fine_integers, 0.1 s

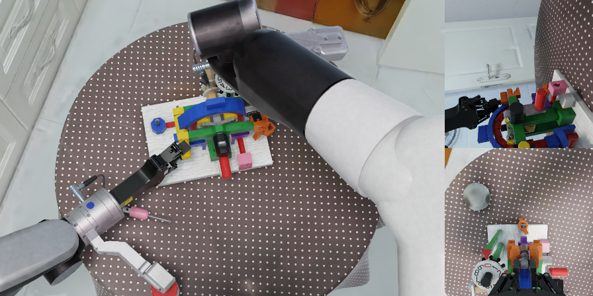R 512 -33 169, 6 -19 -98, -97 -25 -1, 14. L 434 81 122, 70 -70 -13, -4 15 -99, 16. Camera 123 -6 1075, 32 2 -95, 6 -100 0
51208,-3320,16933,23838,-18497,2448,1402,43383,8061,12237,-6926,19013,-16044,1578

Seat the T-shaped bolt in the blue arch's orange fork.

51044,-3180,16648,23829,-18481,2397,1048,43374,8047,12239,-6917,19011,-16076,0
